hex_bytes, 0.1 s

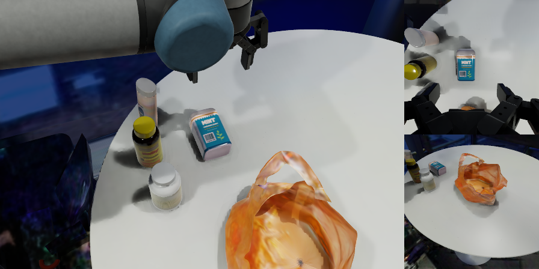R 29 531 492, -2 100 -1, 94 2 34, 85. Camera 730, 0 83 56, 100 0 0

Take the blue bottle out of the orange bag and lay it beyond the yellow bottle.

8028027E27EF8027FF010
